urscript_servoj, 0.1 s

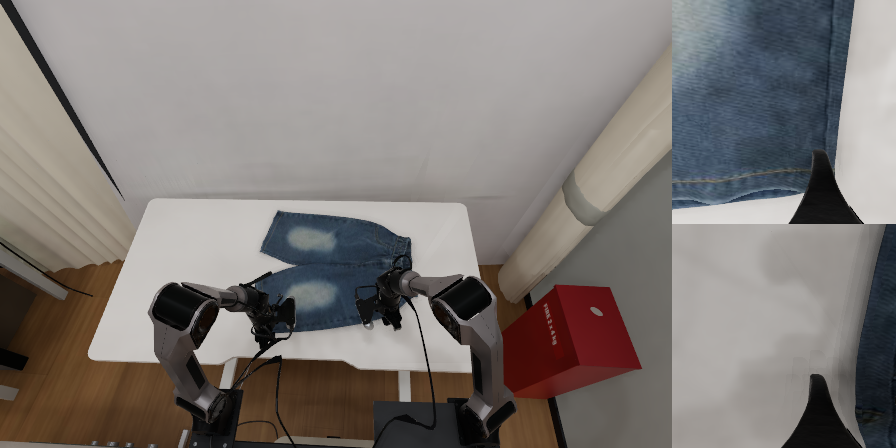R joints 34 118 -60 0 37 -75, 269 -118 43, -2 -1 -100, 94 34 -3, 43. L joints -22 104 -33 0 23 60, 211 222 44, -1 0 -100, -99 -14 1, 43. Camera -106 -8 1071, 56 4 -83, 4 -100 -2
servoj([0.6020, 2.0584, -1.0392, -0.0077, 0.6429, -1.3032]) # right
rq_move(145) # right
servoj([-0.3822, 1.8143, -0.5758, 0.0080, 0.4087, 1.0455]) # left
rq_move(145) # left

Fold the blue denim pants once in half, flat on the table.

servoj([0.6110, 2.0727, -1.0516, -0.0225, 0.6377, -1.3074]) # right
rq_move(147) # right
servoj([-0.3946, 1.8358, -0.5847, 0.0231, 0.4011, 1.0311]) # left
rq_move(147) # left
